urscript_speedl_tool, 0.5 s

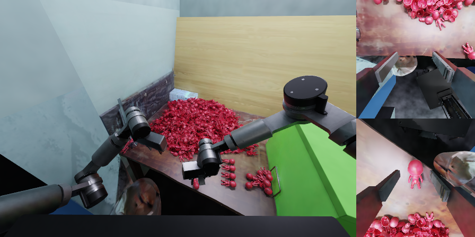R 102 660 286, 0 100 0, -99 0 -13, 49. L -119 540 397, 10 97 23, 92 0 -39, 57. Base. Camera 720, 0 63 78, 100 0 0

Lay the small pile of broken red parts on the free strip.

speedl(in_tool([0.000, 0.001, 0.046, 0.00, 0.00, 0.00]), a=5) # right
rq_move(118) # right
speedl(in_tool([0.000, 0.000, 0.000, 0.00, 0.00, 0.00]), a=5) # left
rq_move(97) # left
set_base([0.000, 0.000, 0.000])
